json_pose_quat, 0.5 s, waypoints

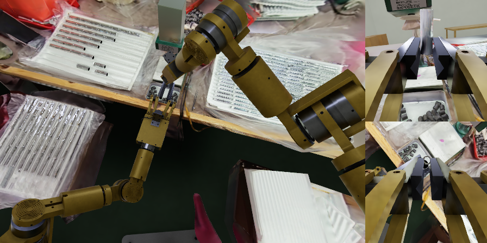R 618 -69 220, 45 10 -89, 53 -83 17, 7. L 630 -59 142, 94 -34 6, -33 -94 -11, 15. Camera 151 -36 915, 40 -7 -91, -8 -100 5
{"right": {"position": [0.618, -0.069, 0.220], "rotation": [0.018, 0.928, 0.290, 0.235], "gripper": 0.007}, "left": {"position": [0.630, -0.059, 0.142], "rotation": [0.086, 0.669, -0.153, 0.723], "gripper": 0.015}}

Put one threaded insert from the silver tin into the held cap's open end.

{"right": {"position": [0.619, -0.072, 0.216], "rotation": [-0.018, 0.930, 0.300, 0.211], "gripper": 0.000}, "left": {"position": [0.632, -0.059, 0.145], "rotation": [0.079, 0.657, -0.166, 0.731], "gripper": 0.000}}
